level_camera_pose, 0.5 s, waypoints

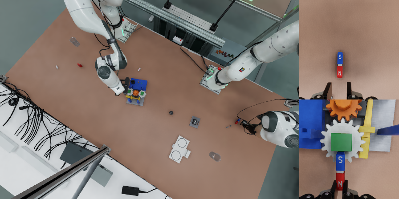R -247 892 255, 0 100 1, -12 1 -99, 12. L 729 886 -34, 18 97 18, 72 0 -70, 26. Camera 971, 0 98 19, 100 1 0
R438723314500600501488501401012 L682721242518597518572500430026

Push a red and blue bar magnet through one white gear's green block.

R442723313500600500487500401000
